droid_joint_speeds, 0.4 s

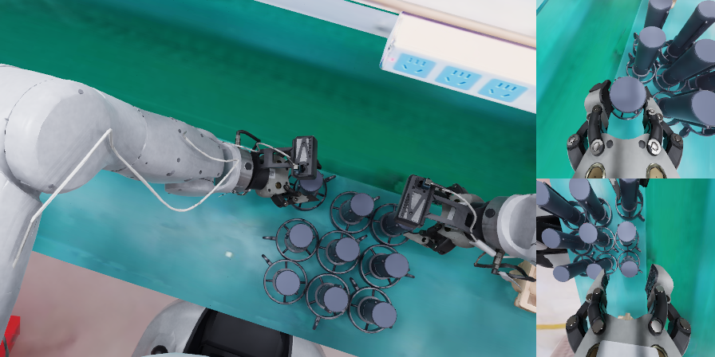R joints -19 -24 18 -103 -18 -49 55, 393 -207 228, 4 50 -87, 100 -7 1, 69. L joints 162 89 -105 -88 -16 -5 42, 413 -32 140, 24 -81 -53, -96 -28 0, 49. Camera 231 -3 942, 20 6 -98, 30 -95 0

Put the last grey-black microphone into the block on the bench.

[0.00, 0.00, 0.00, 0.00, 0.00, 0.00, 0.00, 0.43, 0.01, 0.00, 0.00, 0.00, 0.00, 0.00, 0.00, 0.79]
